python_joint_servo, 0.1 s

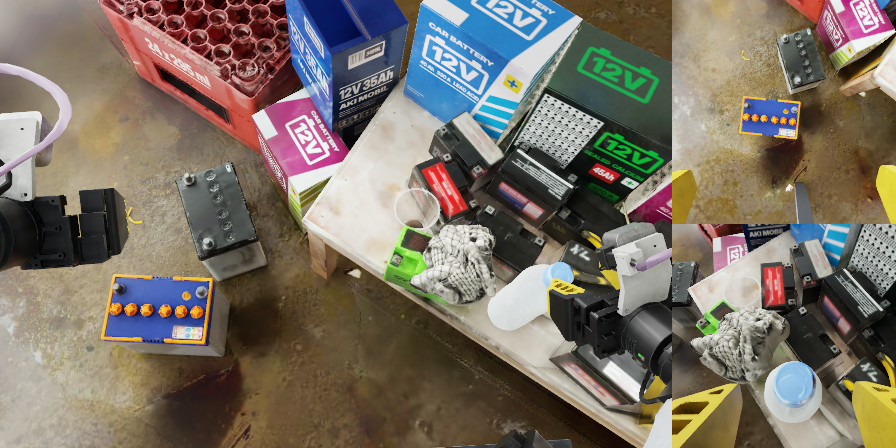R joints -51 56 50 -61 -45 -59, 214 -291 281, 72 23 -65, 30 -95 0, 57. L joints 13 78 97 -83 5 11, 275 261 388, 45 2 -89, 3 -100 -1, 94. Camera 69 0 892, 35 -2 -94, -6 -100 0
right.servo_j([-0.898, 0.976, 0.865, -1.061, -0.785, -1.032])
right.gripper.move(0.057)
left.servo_j([0.229, 1.355, 1.696, -1.453, 0.087, 0.186])
left.gripper.move(0.094)

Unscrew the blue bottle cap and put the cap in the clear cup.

right.servo_j([-0.900, 0.975, 0.865, -1.074, -0.792, -1.032])
right.gripper.move(0.056)
